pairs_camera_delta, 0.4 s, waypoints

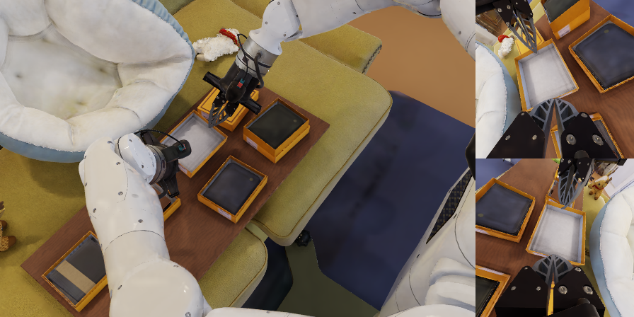R -55 -87 1121, -52 73 44, -84 -53 -12, 0. L -144 10 1055, 19 0 98, 43 90 -8, 0. Camera 974, 0 -55 -83

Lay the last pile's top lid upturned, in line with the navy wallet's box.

R: position x=-6 y=+11 z=+9 rotation rx=-6.8 ry=+12.5 rz=+4.5 | L: position x=+4 y=+4 z=+14 rotation rx=-5.9 ry=-0.2 rz=-16.5
